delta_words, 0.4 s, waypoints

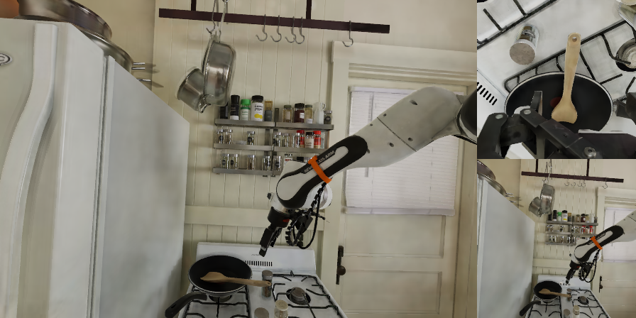R 119 327 698, -26 96 14, -50 0 -87, 86. Camera 576, 0 0 100, 100 -5 0

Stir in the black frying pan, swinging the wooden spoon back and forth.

R left 1 down 1 away 1 tipaway 0 open 1
